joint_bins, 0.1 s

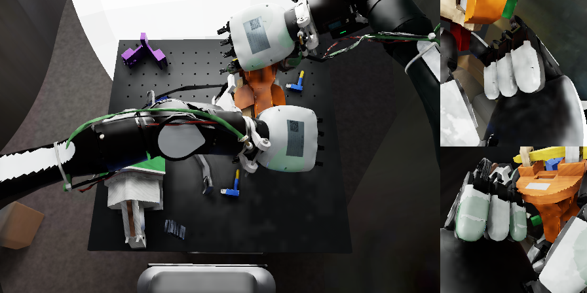R joints -4 -95 121 -115 79 -1, 545 -48 143, -13 2 -99, 9 -100 -3, 69, tips 38 117 70, 42 26 81, 23 76 1, 39 72 -12, 53 71 -25. L joints 7 -78 56 148 -25 -57, 367 -64 125, -24 0 -97, 9 -100 -3, 10, tips 34 -91 73, 36 -58 79, 15 -76 10, 30 -76 -4, 44 -76 -15. Camera 144 0 700, 39 3 -92, 2 -100 -3

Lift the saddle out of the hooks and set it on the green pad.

131 128 120 125 122 134 143 128 128 128 128 128 128 128 128 128 128 128 128 128 128 128 125 137 122 126 123 129 0 128 128 128 128 128 128 128 128 128 128 128 128 128 128 128
